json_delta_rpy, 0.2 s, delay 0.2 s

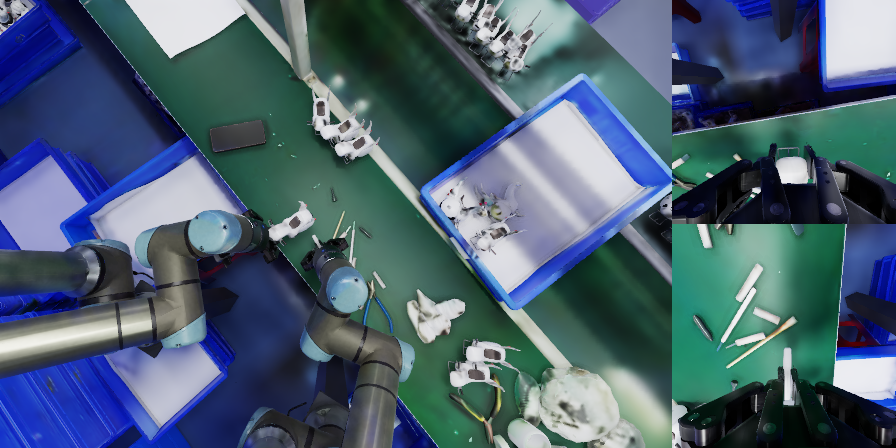R 426 -22 90, 20 36 -91, -87 49 0, 9. L 380 96 136, 15 -9 -99, 51 86 0, 36. Camera 376 -88 1014, 13 6 -99, 51 -86 1

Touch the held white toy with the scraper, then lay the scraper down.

{"right": {"position": {"x": 0.3, "y": 0.5, "z": 0.9}, "rotation": {"roll": 0.2, "pitch": -0.1, "yaw": 0.2}, "grip": 0.00}, "left": {"grip": 0.00}}
